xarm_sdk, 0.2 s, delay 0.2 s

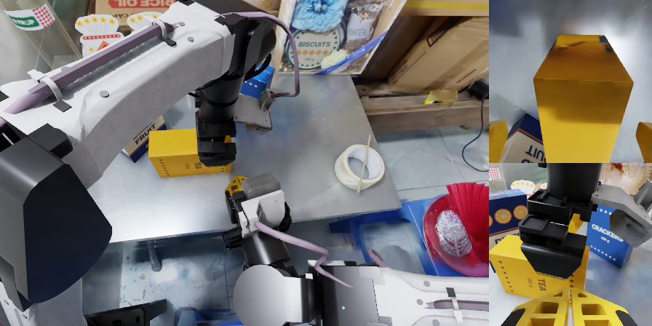R 191 -55 168, 97 17 -17, 18 -98 2, 0. L 314 -26 122, 6 10 -99, -100 3 -5, 91. Camera 59 -8 551, 40 -15 -91, -16 -98 9
right.set_servo_cartesian([190.8, -54.5, 167.8, 174.2, -80.4, 16.0])
right.set_gripper_position(0)
left.set_servo_cartesian([314.2, -25.6, 122.4, -176.8, 5.6, -91.2])
left.set_gripper_position(823)

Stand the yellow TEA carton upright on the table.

right.set_servo_cartesian([190.8, -54.6, 167.8, 174.2, -80.4, 15.9])
left.set_servo_cartesian([309.3, -19.9, 93.4, -178.1, 5.9, -92.3])
left.set_gripper_position(834)
